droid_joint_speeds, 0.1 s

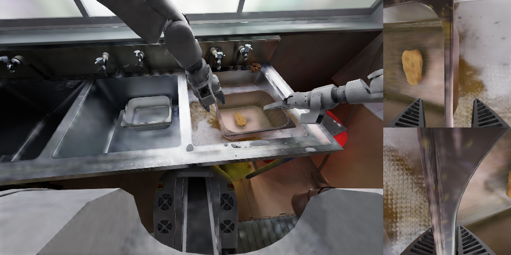R joints 94 -30 144 -115 -33 -15 -38, 473 -383 -17, 49 37 -79, -10 92 38, 23. L joints -78 27 134 -119 -13 -4 -27, 434 -90 40, 14 -44 -89, -11 88 -46, 67. Base. Head 0 57. Camera 44 25 449, 55 0 -83, 0 -100 0

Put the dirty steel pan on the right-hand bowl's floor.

[0.00, 0.00, 0.00, 0.00, 0.00, 0.00, 0.00, 1.00, 0.13, -0.10, 0.00, 0.06, 0.03, 0.08, 0.06, 0.43, 0.000, 0.000, 0.00, 0.00, 0.00]
